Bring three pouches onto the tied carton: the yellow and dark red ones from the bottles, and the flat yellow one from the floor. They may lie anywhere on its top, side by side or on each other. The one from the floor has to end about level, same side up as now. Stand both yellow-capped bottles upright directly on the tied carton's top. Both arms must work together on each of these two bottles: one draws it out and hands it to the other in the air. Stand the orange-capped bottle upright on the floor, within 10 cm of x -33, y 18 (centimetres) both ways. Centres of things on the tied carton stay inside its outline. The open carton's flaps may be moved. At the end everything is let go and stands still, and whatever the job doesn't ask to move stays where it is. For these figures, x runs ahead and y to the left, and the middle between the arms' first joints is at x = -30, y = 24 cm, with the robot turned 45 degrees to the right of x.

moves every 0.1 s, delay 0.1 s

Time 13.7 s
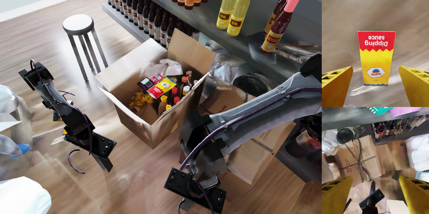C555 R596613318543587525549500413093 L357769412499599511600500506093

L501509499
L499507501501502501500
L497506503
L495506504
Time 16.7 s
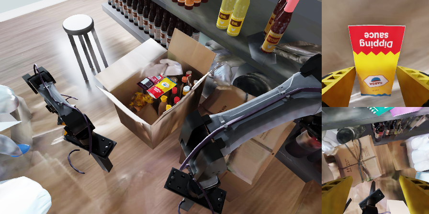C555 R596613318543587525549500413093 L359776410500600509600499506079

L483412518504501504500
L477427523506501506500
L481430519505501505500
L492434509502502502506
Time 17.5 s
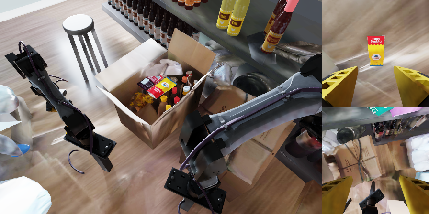C555 R596613318543587525549500413093 L357738412498599511600501506071

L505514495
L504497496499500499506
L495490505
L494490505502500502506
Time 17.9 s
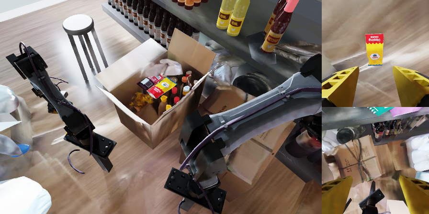C555 R596613318543587525549500413093 L359742409501600508600499506066

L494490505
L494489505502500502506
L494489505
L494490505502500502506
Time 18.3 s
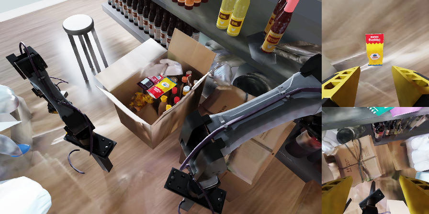C555 R596613318543587525549500413093 L359742409501600508600499506062

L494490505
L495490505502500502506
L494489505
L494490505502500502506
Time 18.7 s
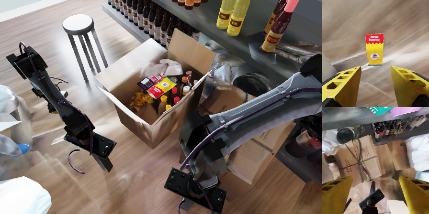C555 R596613318543587525549500413093 L359742409501600508600499506057

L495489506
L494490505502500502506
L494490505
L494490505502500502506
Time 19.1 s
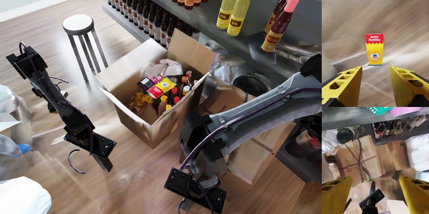C555 R596613318543587525549500413093 L359742409501600508600499506052

L494490505
L494490505502500502506
L495490505
L495490505502500502506
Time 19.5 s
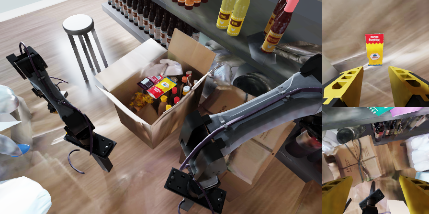C555 R596613318543587525549500413093 L359742409501600508600499506048

L495491505
L496492504501500501506
L496493504
L496493504501500501506
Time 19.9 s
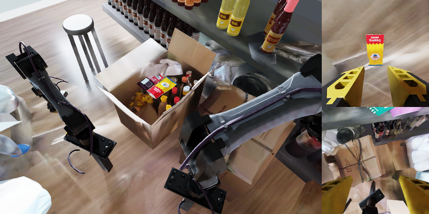C555 R596613318543587525549500413093 L359741410500600509600499506043

L496493504
L496493504501500501506
L496493504
L496493504501500501506
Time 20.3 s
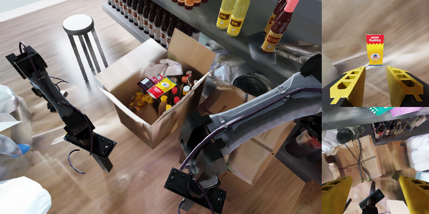C555 R596613318543587525549500413093 L359741410500600509600499506038

L496493504
L497494503501500501506
L498496502
L499499501500500500506
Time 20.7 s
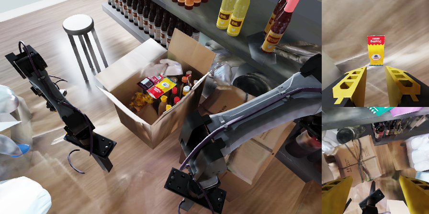C555 R596613318543587525549500413093 L358740411499600510600500506034

hold
L500501500500500500506
hold
L500501500500500500506
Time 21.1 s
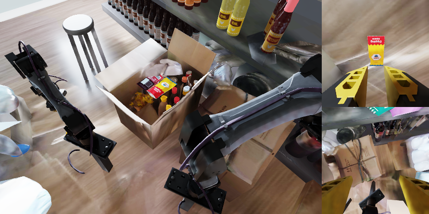C555 R596613318543587525549500413093 L358740411499600510600500506029

hold
L500501500500500500506
hold
L500501500500500500506
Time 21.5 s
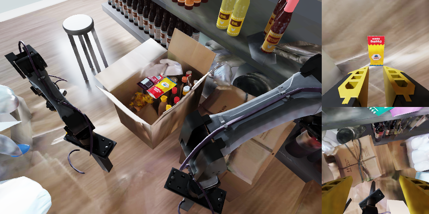C555 R596613318543587525549500413093 L358740411499600510600500506024

hold
L500501500500500500506
hold
L500501500500500500506
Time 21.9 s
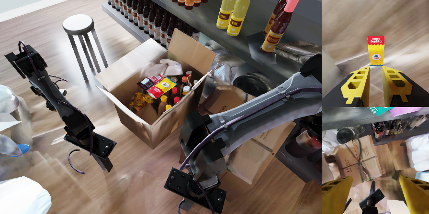C555 R596613318543587525549500413093 L358740411499600510600500506020

hold
L500501500500500500506
hold
L500501500500500500506
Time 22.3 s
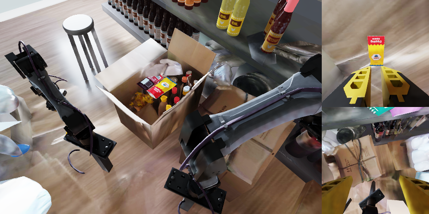C555 R596613318543587525549500413093 L358740411499600510600500506015

hold
L500501500500500500506
hold
L500500500500500500506
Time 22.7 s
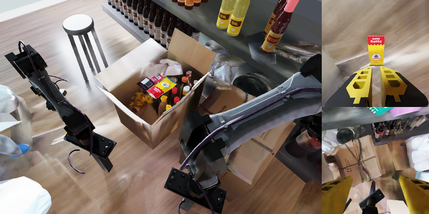C555 R596613318543587525549500413093 L358740411499600510600500506011

hold
L500501500500500500506
hold
L500500500500500500506
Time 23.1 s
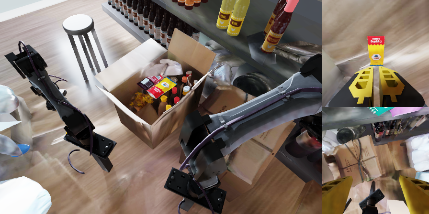C555 R596613318543587525549500413093 L358740411499600510600500506006

hold
L500501500500500500506
hold
L500500500500500500506
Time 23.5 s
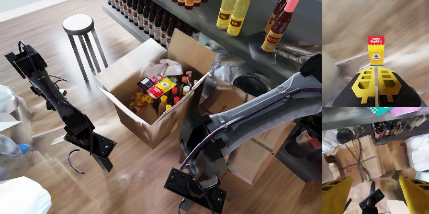C555 R596613318543587525549500413093 L358740411499600510600500506001

hold
hold
hold
L499515499500500500540
L498530498501500501540
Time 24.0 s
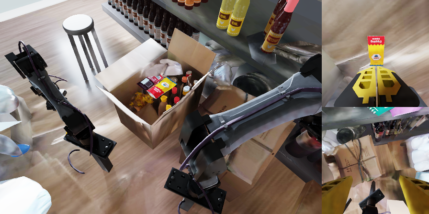C555 R596613318543587525549500413093 L358740411499600510600500506009

L498544497501501501540
L501553495501501500540
L503550493500501500540
L500540496501501501526
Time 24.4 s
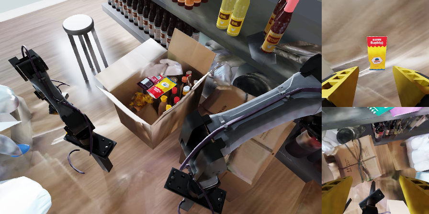C555 R596613318543587525549500413093 L358749411499599510600501506075

L496528499502501501511
L496525499
L498524497
L501525494
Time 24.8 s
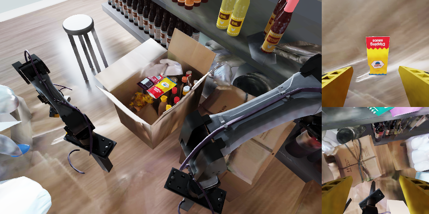C555 R596613318543587525549500413093 L357756412497599512600502506093

L504524493
L504523492
L504522493
L503522493
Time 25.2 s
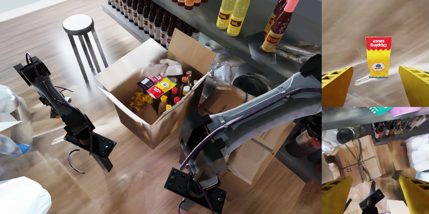C555 R596613318543587525549500413093 L357759412497599512600502506093

L504521493
L504519492
L504516492
L504514492
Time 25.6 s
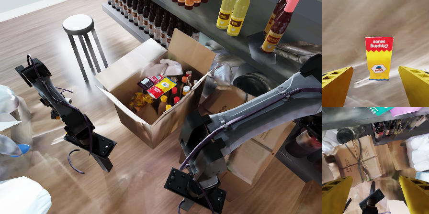C555 R596613318543587525549500413093 L357762412497599512600502506093

L504513493
L505514492
L505514492
L505514492
L505514492
L505514492
L505512493
L503508495
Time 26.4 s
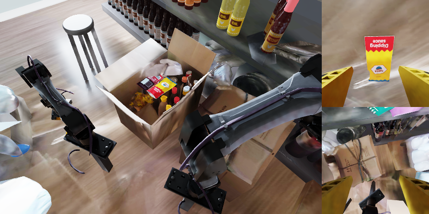C555 R596613318543587525549500413093 L357763411497599512600502506093

L503507495
L503507496
L503507496
L503507495
L503507495
L503507496
L503507496
L503507496
L503507496
L503507496
L503507496
L503505497
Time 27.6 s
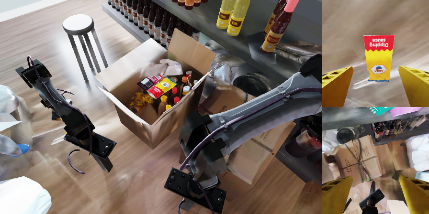C555 R596613318543587525549500413093 L357764410498599511600502506093

L502502499
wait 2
L501503501
L502506502
L502509502
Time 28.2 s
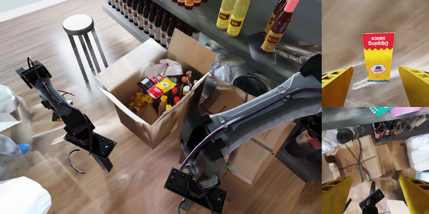C555 R596613318543587525549500413093 L357765410498599511600502505093

L504510502
L504510502
L504509503
L503509504
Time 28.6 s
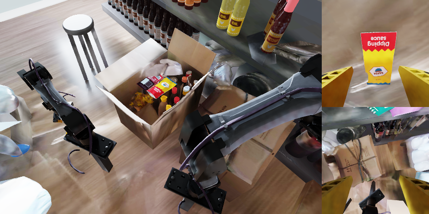C555 R596614318543587525549500413093 L357768410498599511600502505093

L503509504
L503509503
L503508503
L503507503
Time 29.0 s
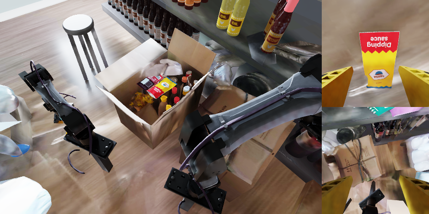C555 R596614318543587525549500413093 L357771410498599511600502505093

L503506503
L504506503
L504507503
L504507503
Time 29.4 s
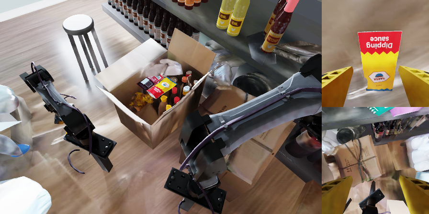C555 R596614318543587525549500413093 L357773410498599511600502505093

L503507503
L503506503
L503506503
L500500500
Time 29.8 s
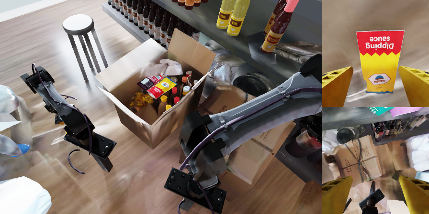C555 R596614318543587525549500413093 L357774410498599511600501505093

hold
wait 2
L501488500
L501475500
L503478499499500500500
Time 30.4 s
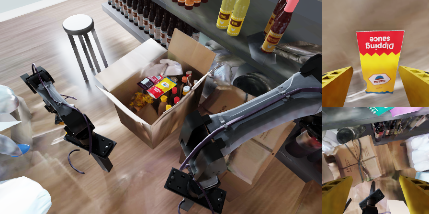C555 R596614318543587525549500413093 L358774409498599511600501505093

L501482503
L497487507501500501500
L500490507
L501491506500499500500
L500491506
L499491505
L499491505
L499491506
L500491506
L499491505
L499491505
L499491505
L499491505
L499492505
L499492505
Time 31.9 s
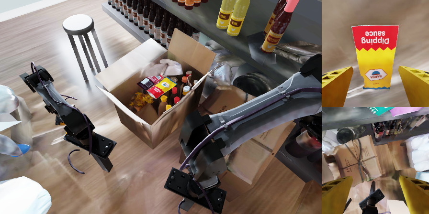C555 R596614318543587525549500413093 L359773408499600510600500506093

L499492504
L499493503
L499493502
L499494502
L499494502
L499494502
L499494502
L499494502
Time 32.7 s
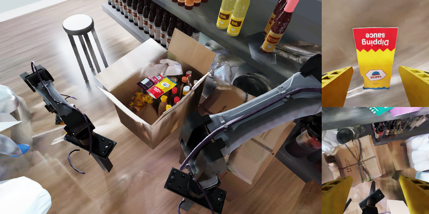C555 R596614318543587525549500413093 L359772408499599510600500506093

L499494502
L500496501
hold
L502501497
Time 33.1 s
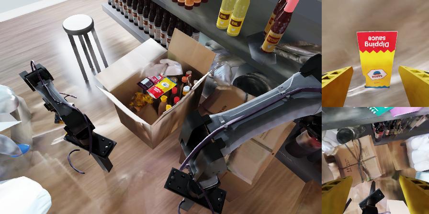C555 R596614318543587525549500413093 L359771410499599511600501506093

L503501497
L502501497
L502501498
L502501498
L502501498
L502504498
L503507498
L503510497
L504512497500501500500
L504515497
L504517497
L504518497
L504520496
L506523495
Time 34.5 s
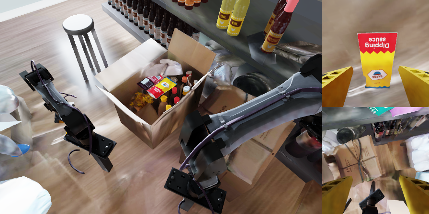C555 R596614318543587525549500413093 L358770410498599511600501506093

L507525493
L507525493
L507524494
L506523494
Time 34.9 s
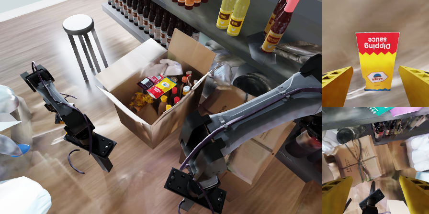C555 R596614318543587525549500413093 L358773410499599511600501506093

L506523494
L506523494
L506524494
L506524494
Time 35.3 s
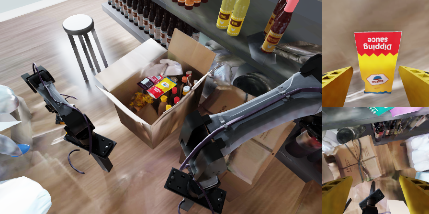C555 R596614318543587525549500413093 L358774410499599511600501506093

L506524494
L507524493
L507523493
L507524493
